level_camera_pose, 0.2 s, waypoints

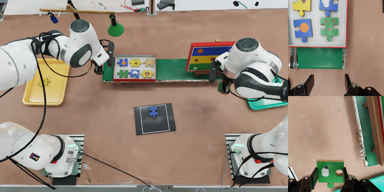R 398 861 338, 14 99 -7, 28 3 96, 50. L -264 855 466, -2 100 4, 0 4 -100, 62. Camera 1042, -3 95 32, 100 3 0
R600715335514599493528503596050 L434714367498600504500504400062

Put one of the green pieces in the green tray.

R610713337515599494532501595011 L447716372500600500505500400061
